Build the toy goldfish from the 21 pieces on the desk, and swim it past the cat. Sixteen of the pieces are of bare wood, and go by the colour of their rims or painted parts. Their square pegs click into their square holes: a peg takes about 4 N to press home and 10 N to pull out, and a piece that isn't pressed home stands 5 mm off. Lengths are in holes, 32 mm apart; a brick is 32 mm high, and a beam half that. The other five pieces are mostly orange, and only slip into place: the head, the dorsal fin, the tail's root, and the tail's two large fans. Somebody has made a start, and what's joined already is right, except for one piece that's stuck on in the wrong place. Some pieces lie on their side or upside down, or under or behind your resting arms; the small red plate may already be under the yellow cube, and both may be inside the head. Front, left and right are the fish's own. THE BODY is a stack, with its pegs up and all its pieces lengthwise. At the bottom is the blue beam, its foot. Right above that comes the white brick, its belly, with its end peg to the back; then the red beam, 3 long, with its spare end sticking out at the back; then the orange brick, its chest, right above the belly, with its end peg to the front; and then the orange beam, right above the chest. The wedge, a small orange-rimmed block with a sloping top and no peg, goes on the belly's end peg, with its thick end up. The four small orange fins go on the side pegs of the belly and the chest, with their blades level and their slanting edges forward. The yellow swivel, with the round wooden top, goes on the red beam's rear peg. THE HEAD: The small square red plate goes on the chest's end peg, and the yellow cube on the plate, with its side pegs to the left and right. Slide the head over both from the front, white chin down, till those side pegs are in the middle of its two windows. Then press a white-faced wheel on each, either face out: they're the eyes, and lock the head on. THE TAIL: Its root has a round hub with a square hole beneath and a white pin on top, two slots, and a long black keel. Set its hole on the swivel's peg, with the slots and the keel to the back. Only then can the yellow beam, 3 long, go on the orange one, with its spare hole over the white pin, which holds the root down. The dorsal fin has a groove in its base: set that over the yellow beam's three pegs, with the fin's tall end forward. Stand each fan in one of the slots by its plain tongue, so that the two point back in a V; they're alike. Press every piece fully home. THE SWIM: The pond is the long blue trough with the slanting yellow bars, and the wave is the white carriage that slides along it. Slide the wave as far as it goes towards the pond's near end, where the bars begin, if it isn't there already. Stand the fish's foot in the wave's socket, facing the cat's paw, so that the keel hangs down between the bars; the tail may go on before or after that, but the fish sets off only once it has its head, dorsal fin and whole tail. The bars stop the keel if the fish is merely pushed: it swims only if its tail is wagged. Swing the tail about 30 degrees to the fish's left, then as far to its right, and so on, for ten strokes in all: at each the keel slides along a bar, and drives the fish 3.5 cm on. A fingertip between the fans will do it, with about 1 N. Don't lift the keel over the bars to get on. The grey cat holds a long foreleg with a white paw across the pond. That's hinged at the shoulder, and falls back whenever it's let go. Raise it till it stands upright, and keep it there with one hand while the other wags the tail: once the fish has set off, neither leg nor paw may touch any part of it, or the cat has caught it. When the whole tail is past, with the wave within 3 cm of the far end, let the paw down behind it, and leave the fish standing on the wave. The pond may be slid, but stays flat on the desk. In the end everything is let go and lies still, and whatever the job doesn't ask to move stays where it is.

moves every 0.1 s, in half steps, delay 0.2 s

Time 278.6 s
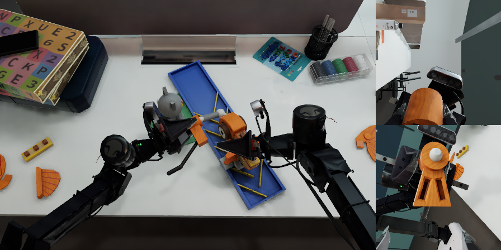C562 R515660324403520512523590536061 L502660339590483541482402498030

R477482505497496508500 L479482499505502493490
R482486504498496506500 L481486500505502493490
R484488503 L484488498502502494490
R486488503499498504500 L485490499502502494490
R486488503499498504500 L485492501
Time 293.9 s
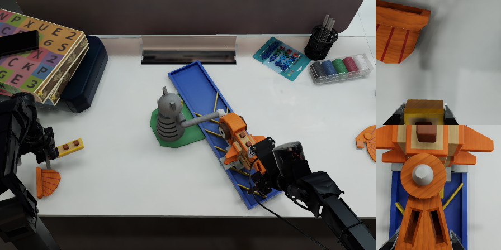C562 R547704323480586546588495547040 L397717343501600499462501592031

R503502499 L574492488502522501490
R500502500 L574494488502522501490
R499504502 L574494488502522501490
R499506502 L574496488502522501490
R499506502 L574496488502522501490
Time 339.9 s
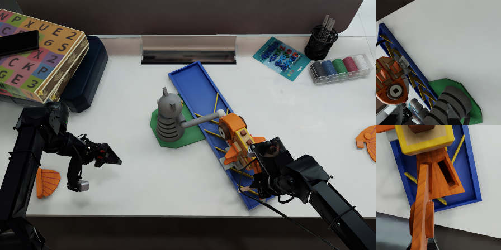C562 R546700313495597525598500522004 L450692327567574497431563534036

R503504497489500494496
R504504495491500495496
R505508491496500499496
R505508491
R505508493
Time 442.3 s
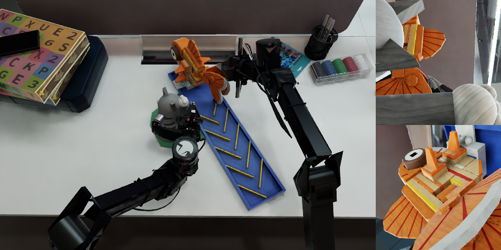C562 R519688404433549556498575433000 L500683366508505600513401503000

R517508506
R515508505
R513506505
R511506504
R511506504
R509506503
R508506503
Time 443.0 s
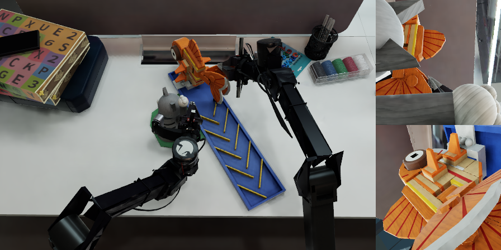C562 R520688404433549557498575434000 L500683366508505600513401503000

R504504501
R502504501
R502504501
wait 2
R500502483
R496504464
R492482469 L506504502
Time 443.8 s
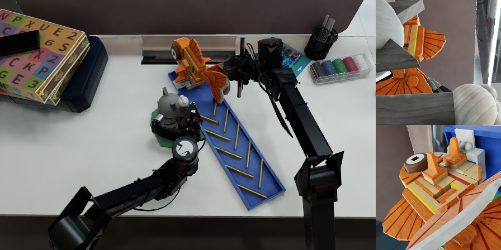C562 R521688405435549557498575434000 L500683366508505600513401503000

R474436482509490510500 L511506504499500504500
R470412483510486512500 L518512509495502507500
R476412479507486511500 L524518511494502511500
R491416471505486510500 L531530513492502516500
R503420467505486510500 L537540515491502520500
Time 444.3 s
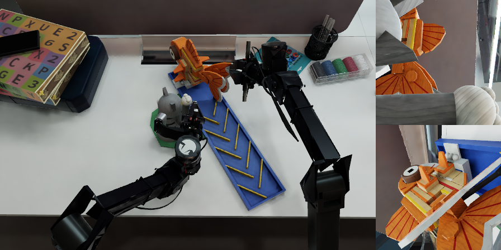C562 R526688401442555560497573431000 L502683367508505599515401504000

R518428466507484511500 L537552515489502524500
R529436468507484509500 L537558515489504524500
R528448470507484509500 L531566513489504526500
R523458470507484511500 L526568509486504527500
R506464472507482511500 L515568505486504527500
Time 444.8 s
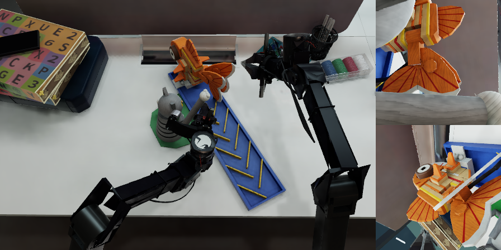C562 R538677398443555561497572431000 L509693371508514599529405510000

R495466477507482511500 L508568503488504528500
R478466484507482511500 L498564499489504526500
R469466487509484512500 L490560499489504526500
R462466488509484510500 L484550497490504522500
R464466489509484510500 L480546495490504522500
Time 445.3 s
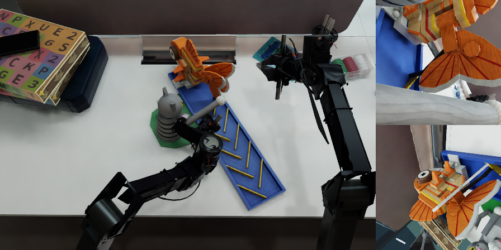C562 R546677395442556560497571430000 L511708372507524597548414518000

R464464489509484510500 L481536493491502518500
R464464489509484512500 L483530494492502516500
R471472492507486509500 L485526495495502513500
R482480496506492506500 L486524493497502509500
R492490497 L494508476
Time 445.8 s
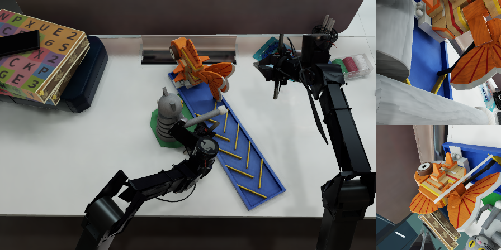C562 R543674394438553558498573431000 L506717370505532595560424523000

R494496498 L501492460
R496500499 L505476444
L506474443
L502480452
L503484463
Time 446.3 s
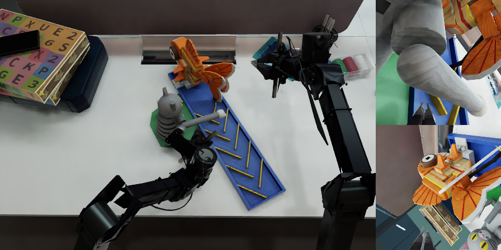C562 R542672394436550558498575433000 L504718364504534594563426524000

L503484469
L502486475
L502490477
L502492482
L502494482
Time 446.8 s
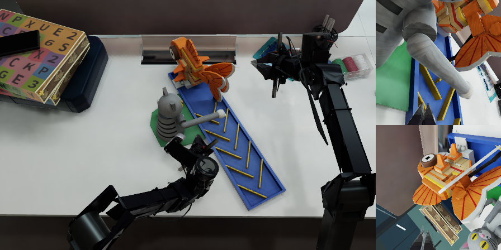C562 R542672394436550558498574433000 L504713355504532595563426523000

L502494484
L502494482
L503494486
L503496491
L502500494
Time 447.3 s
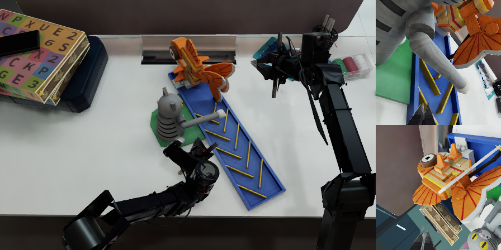C562 R542672394436550558498574433000 L504711352504532595563426523000

L502502494
L502502494
L504502495
L503500497
hold
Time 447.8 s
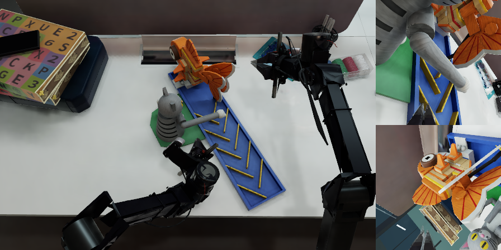C562 R542672394436550558498574433000 L504711351504533594563426523000

hold
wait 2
R500500500500500500540 L503500499498500499540
R500502500500500500540 L502500501498500499540
R500502500500500500539 L502498501500500500539
R500500500500500500519 L502498501501500498520
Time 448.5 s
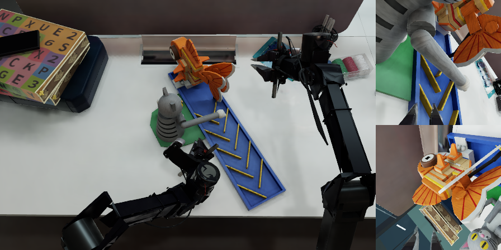C562 R542672394436550558498574433020 L504711350504533594563426524021

R500498500500500500507 L502498501501502498507
hold
hold
hold
hold
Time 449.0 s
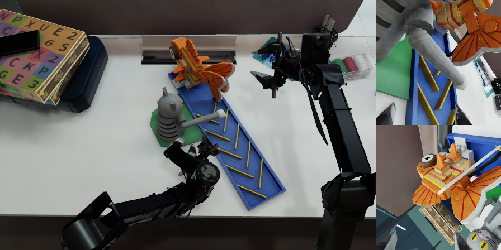C562 R542672394436550558498574433049 L504711350505533594562425523050

hold
hold
hold
hold
hold
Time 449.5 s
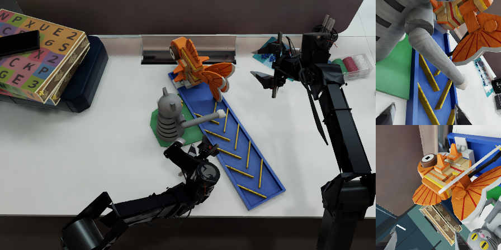C562 R542672394436550558498574433049 L504711350505533594562425523050

hold
hold
hold
hold
hold
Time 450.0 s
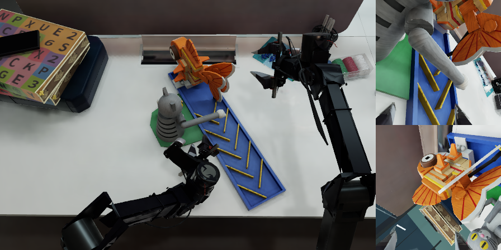C562 R542672394436550558498574433049 L504711350505533594562425523050

hold
hold
hold
hold
hold
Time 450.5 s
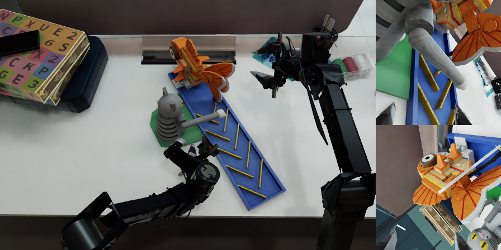C562 R542672394436550558498574433049 L504711350505533594562425523050

done
